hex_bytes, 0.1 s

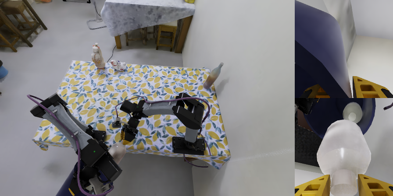R -106 705 155, -44 31 -84, -39 78 50, 28. L -269 642 -52, -58 41 -71, -24 -91 -33, 11. Camera 842, 2 86 51, 100 -2 0

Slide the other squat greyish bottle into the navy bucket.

8008008007FC807807FFF800800800800800800FFF
